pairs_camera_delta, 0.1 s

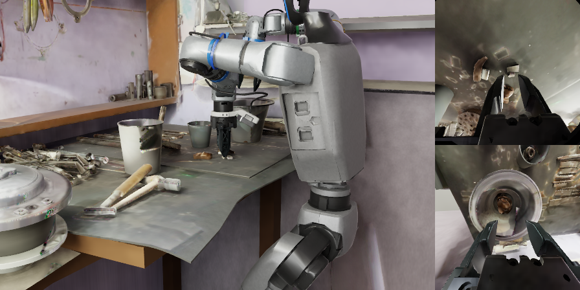R 87 -173 1343, -15 97 20, -81 -24 53, 50. L 16 17 1153, 1 98 21, 13 20 -97, 24. Camera 272, -1 -98 -21

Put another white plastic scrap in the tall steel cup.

R: position x=+0 y=+0 z=+0 grip=+1 | L: position x=+0 y=+5 z=+1 rotation rx=+0.0 ry=+0.4 rz=+0.1 grip=-1
